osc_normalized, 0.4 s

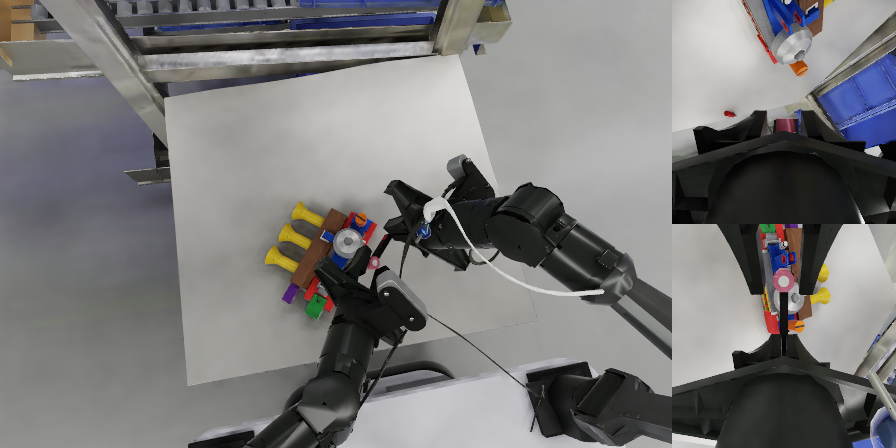R 305 -40 137, 28 43 -86, 68 54 49, 4. L 259 8 144, 73 -41 -54, 68 54 50, 31. Camera 161 84 750, 27 -6 -96, -19 -98 1

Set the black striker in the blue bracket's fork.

[-0.002, -0.003, -0.002, 0.000, 0.000, 0.000, 1.00, -0.003, -0.002, -0.001, 0.000, 0.000, 0.000, 1.00]
